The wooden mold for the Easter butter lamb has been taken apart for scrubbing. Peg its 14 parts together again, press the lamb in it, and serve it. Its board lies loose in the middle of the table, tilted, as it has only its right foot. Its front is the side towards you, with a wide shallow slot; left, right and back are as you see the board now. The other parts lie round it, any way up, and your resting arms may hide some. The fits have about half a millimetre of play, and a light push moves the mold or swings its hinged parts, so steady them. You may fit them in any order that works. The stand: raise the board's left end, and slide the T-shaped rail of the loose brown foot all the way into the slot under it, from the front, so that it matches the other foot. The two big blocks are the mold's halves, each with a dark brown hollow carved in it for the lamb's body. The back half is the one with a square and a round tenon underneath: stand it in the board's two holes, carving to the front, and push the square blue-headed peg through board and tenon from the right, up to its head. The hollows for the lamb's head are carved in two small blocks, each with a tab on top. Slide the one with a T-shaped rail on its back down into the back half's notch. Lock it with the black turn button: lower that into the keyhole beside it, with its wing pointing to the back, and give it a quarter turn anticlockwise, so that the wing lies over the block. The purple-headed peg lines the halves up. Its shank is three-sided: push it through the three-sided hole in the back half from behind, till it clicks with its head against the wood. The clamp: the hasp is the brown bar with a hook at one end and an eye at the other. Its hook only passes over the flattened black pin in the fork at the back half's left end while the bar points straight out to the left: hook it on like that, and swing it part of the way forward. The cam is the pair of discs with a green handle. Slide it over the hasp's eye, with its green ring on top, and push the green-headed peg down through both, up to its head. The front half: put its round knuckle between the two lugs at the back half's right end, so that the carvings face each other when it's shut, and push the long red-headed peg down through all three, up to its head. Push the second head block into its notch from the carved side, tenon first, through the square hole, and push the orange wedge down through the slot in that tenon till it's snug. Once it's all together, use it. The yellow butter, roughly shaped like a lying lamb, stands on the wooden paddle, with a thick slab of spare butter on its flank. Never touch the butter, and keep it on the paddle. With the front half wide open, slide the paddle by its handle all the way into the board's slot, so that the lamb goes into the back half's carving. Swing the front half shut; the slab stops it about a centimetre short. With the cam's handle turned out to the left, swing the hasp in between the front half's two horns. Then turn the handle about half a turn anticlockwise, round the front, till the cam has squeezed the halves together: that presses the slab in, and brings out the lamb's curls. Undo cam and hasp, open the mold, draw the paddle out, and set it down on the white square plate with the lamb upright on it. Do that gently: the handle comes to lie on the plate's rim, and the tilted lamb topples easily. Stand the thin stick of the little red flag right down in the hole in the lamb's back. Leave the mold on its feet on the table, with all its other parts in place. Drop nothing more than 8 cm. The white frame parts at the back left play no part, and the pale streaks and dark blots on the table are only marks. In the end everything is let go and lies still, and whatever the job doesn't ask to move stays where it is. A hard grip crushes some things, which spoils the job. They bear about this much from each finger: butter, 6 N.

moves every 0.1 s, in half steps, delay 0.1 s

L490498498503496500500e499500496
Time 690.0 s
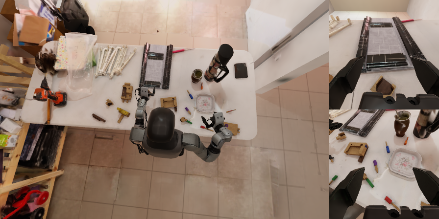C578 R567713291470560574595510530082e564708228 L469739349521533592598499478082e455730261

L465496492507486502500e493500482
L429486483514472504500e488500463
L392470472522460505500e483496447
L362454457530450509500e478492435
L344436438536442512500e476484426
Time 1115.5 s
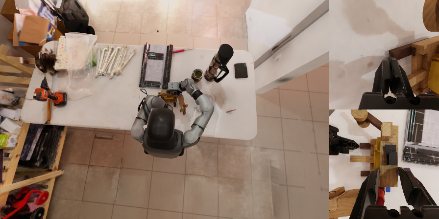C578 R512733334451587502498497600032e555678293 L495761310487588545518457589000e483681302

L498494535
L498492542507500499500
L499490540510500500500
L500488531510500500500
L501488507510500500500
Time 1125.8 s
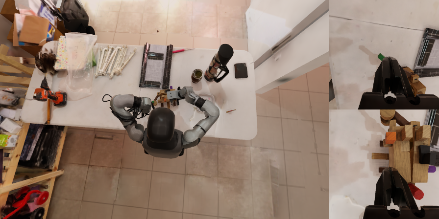C578 R513729319456590499491497600006e563681287 L463730305480594526500473596000e445657295

R510450544493500552540
R514490568510490541540
R533524563510492525537
R556538550504500515522
R546526525499502508507
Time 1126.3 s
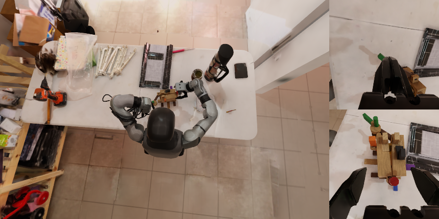C578 R518725330433574495491498600078e562685287 L463730305480594526500473596000e445657295

R523510510
R507498499
hold
R499498496
R499498496
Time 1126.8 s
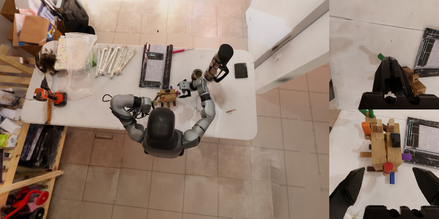C578 R522727332432573496492497600081e560688288 L463730305480594526500473596000e445657295

hold
hold
hold
hold
hold
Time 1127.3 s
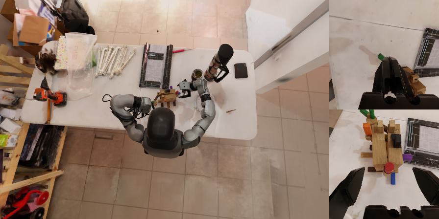C578 R522727332431572496492498600081e560688288 L463730305480594526500473596000e445657295

hold
R487512500
R474524500499500498500
R466534499
R468542498
R475536497
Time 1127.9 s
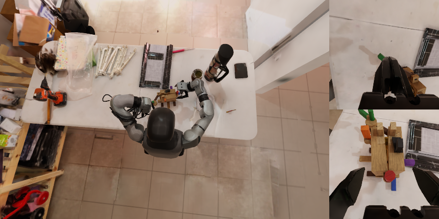C578 R517730331430571495491498600081e559690289 L463730305480594526500473596000e445657295

R480528498
R492518499
R496514498
R499510498
R499508498
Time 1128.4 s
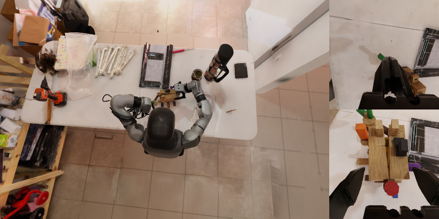C578 R514734331430572495491499600081e557692289 L463730305480594526500473596000e445657295

R499506498497498497475
R502506499497498497475
R503506500500500497487
R503504500500500497492
R503504500500500497491
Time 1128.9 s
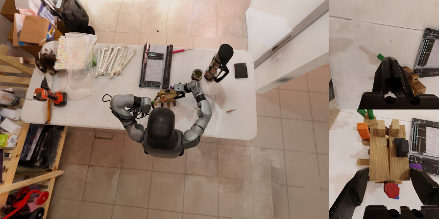C578 R514734331430571494491499600066e557692290 L463730305480594526500473596000e445657295

R501504502500500497491
R501504502
hold
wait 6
R502502493500510500490
R501500486500518500490
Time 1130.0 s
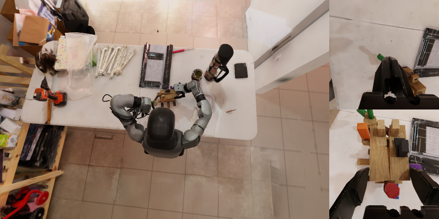C578 R514734331431572494491499600066e558691289 L463730305480594526500473596000e445657295

R500498474499532498490
R497500464497538500490
R494500467496534501490
R490500472494526505490
R488500482494514505490
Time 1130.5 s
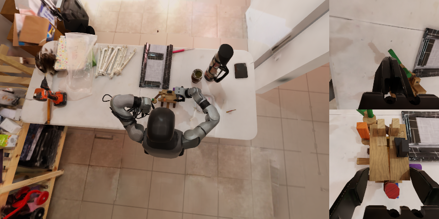C578 R515734327433573511513497599066e567690282 L463730305480594526500473596000e445657295

R489500486497506505490
R490500490
R490498490
R492500491495498504490
R492500491495498504490
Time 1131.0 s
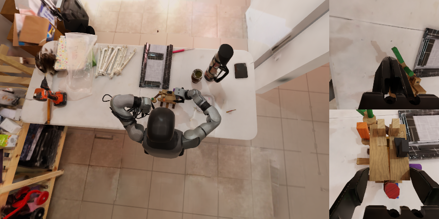C578 R515734326433573516520498598066e568690280 L463730305480594526500474596000e445657295

R491500492495498504490
R492498493
R492502493
R492504493
R492508493
R492508493
R500500500500500500490
hold
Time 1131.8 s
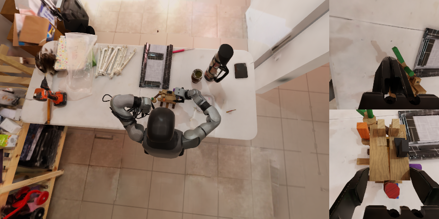C578 R515734326433573515520498598066e568690280 L463730305480594526500474596000e445657295

hold
hold
R499500498500500500514
R499500498500500500511
R498498501501500502506
R500496503
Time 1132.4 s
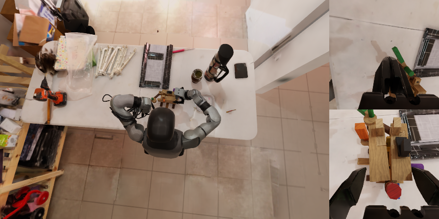C578 R515735326433573515520499598076e568690280 L463730305480594526500474596000e445657295

R501496504
R501496504
R501498504
hold
R519482498
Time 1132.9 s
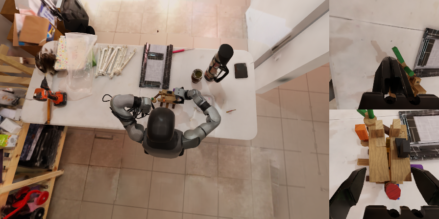C578 R515735326433572515520499598076e569690279 L463730305480594526500474596000e445657295

R533466494
R566460483496498501506
R588464475491496502506
R583474484494496528500
R561482499496496555500
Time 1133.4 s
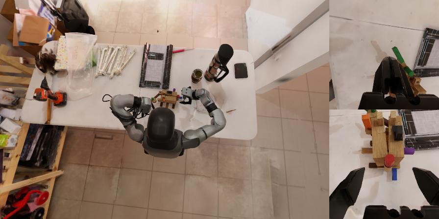C578 R528729323432573513520501598081e572687275 L463730305480594526500474596000e445657295

R521512516511500571500
R498536530522506572500
R480556511526508551500
R481564492524508530500
R491542486514504511500
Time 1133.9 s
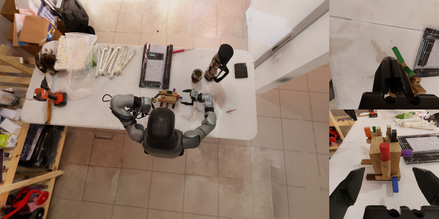C578 R528736325407533517519503598081e565703276 L463730305480594526500474596000e445657295

R496516495508502504500
R506502498
hold
R497502497
hold
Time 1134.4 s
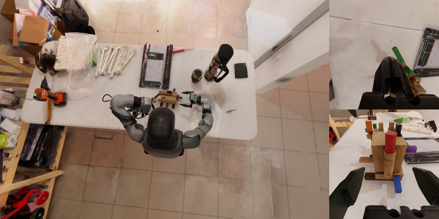C578 R527739324406529520520499598081e562707275 L463730305480594526500474596000e445657295

hold
hold
hold
hold
hold
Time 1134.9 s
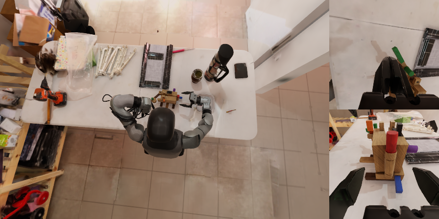C578 R527740323406529519520499598081e562707275 L463730305480594526500474596000e445657295

R484504505
R469506512501502502500
R456510512
R452510511
R458508508
R467508506
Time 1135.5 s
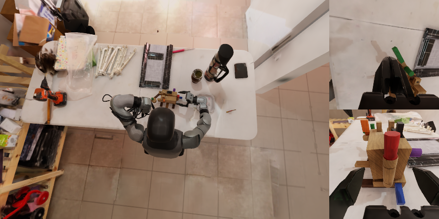C578 R520741326406527521522499598081e560708276 L463730305480594526500474596000e445657295

R478504505
R488502502
R496500501
R496500501
R497500500502498499475
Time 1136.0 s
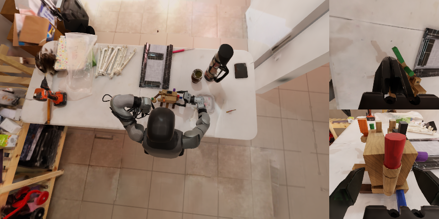C578 R517742326406527521521499598081e559709277 L463730305480594526500474596000e445657295

R497500500502498499475
R497498500502498499487
R498498501502500499491
R498498501500500500491
R498498501501500502491
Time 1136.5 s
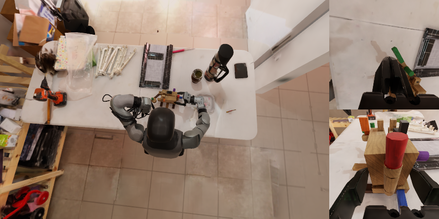C578 R517742326406528520521499598066e559709277 L463730305480594526500474596000e445657295

hold
hold
hold
hold
L504506505497488490522
L506510508492474478522
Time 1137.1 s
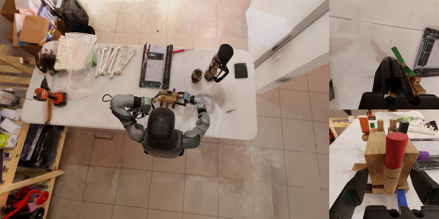C578 R517742326406528520521498598066e559709277 L463731305480595525499474597003e444657295

L508510519492460468515
L513508528492456465500
L508506532493454462500
L503504536494454461500
L496500537496460467500
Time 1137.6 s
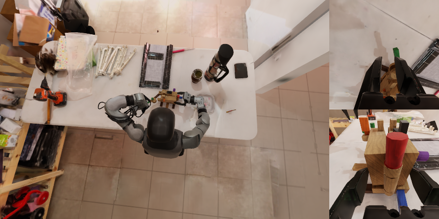C578 R517742326406528520521498598066e558709277 L463734308497599512463487592021e435661291

L494498533497466471500
L497496525501480482500
L500496516504492492500
L505496509
L502496506
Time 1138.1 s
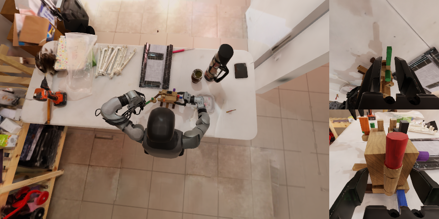C578 R517742326406528520521499598066e558709277 L462734312510599510445497584021e430664287

L504498505
L504498505
L504498505
L503498503
hold
hold
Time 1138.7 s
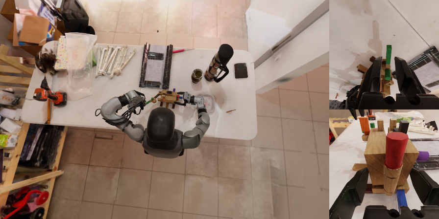C578 R517742326406528520521499598066e558709277 L463734312510599511445496583021e430665287

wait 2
L500516503
L499534506
L502546509
L500548510
L499540508
